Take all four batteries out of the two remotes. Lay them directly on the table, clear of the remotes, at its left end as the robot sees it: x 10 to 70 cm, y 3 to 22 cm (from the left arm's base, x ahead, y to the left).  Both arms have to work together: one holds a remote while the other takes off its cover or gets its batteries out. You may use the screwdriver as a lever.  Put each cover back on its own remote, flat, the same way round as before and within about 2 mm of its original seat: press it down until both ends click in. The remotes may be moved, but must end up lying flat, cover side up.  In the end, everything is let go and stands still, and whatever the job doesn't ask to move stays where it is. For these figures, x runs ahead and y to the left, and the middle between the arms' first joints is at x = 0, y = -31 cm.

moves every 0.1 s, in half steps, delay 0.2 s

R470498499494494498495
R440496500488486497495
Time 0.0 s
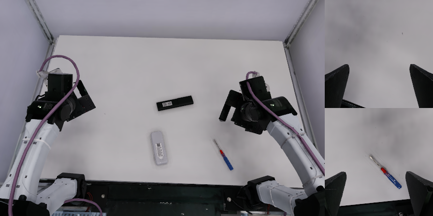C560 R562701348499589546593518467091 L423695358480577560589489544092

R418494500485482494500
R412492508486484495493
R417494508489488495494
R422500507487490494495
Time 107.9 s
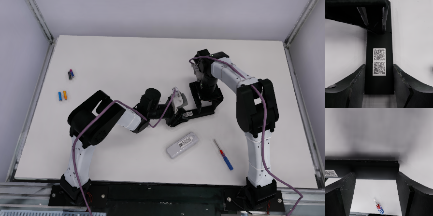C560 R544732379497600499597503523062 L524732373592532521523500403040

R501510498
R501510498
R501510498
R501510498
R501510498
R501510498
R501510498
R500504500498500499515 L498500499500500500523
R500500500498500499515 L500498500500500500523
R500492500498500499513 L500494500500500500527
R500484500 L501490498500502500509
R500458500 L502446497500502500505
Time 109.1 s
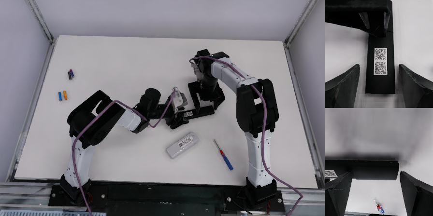C560 R544732379497600499597503522074 L524732373592532523524500403061

R500432500 L504400498
R501406503 L506358499
R501390503 L513316509508502491500
R503414495 L526330522517502482500
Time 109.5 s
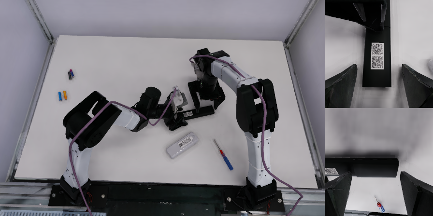C560 R543729379497600498598503522075 L522731371590539521524496403068

R505440486 L530360530519502479500
R508462481 L516404523518502481500
R506464485 L505430518516502484500
R503464492 L501422520520502482500
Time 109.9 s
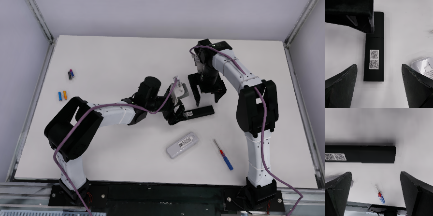C560 R543721380497600499598503522075 L521718370589541520524494403068

R502464497 L501414520522504479500
R501464498 L501408523524504475500
R500464500 L501406530527504475500
R500462500 L501408527527504475500
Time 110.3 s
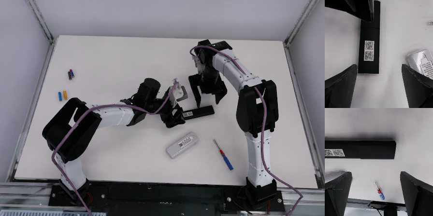C560 R543721379498600497598503521075 L519720367588545518525491403068

R502462501 L502408528527506475500
R502466501 L508408527527506475500
R502474497 L514408529527506475500
R502476497 L517412528527506475500
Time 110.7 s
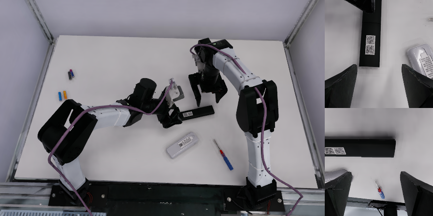C560 R543719380497600498598503521075 L515719367588544519526491404068

R501476498 L520414528526506476500
R500478500 L520414528526506476500
R500482500 L520412531527506475500
R500488500 L520414531526504476500
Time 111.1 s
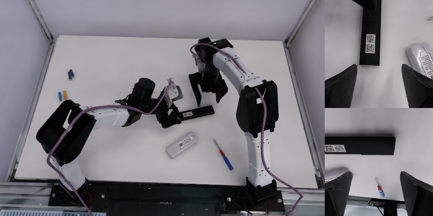C560 R543718379498600497598503521075 L515719367588544519525491404068

R500490500 L521426529525504478500
R499492502 L521444526521502483500
R499492502 L518460520516502487500
R501492503 L511476515510500492500
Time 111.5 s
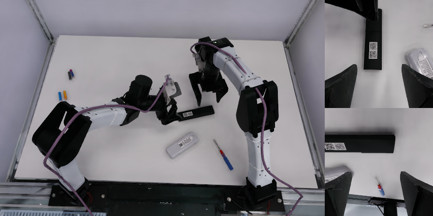C560 R544717379498600497598503521075 L516712368591537519523495403068

R499494502 L506490509505500496500
R499494502 L501498506
L499506502
L497510501
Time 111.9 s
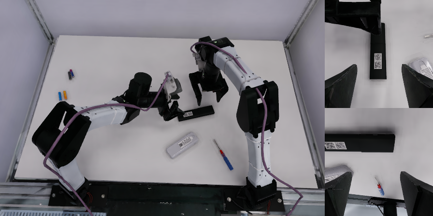C560 R544716379498600498598503522075 L518707371593531521522500402068

L497510501
L498510499
L498510499
L498510499
L498510499
L498510499
L498510499
L498510499
L498508499
L498508499
L498508499
L498508499
L500508500
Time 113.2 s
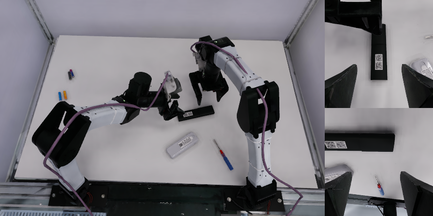C560 R544716379497600498597503522075 L518707371593531521522500402068

L500506500
L500506500
hold
hold
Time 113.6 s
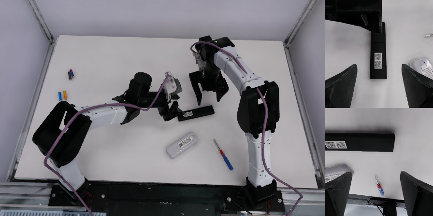C560 R544716379497600498597503522075 L518708371593532520522499402068

done
